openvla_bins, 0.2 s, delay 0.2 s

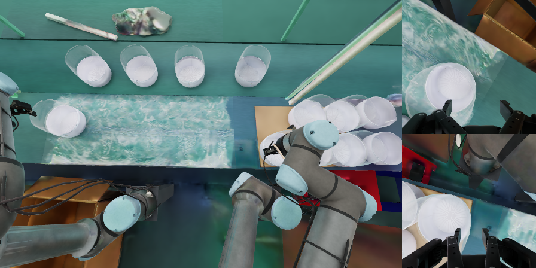R 303 70 727, 0 23 97, -97 25 -6, 44. L -766 -63 750, 0 22 98, -87 49 -11, 88. Camera 910, 0 -23 -97

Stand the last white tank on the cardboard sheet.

128 126 121 128 128 128 126 128 128 128 128 128 128 255
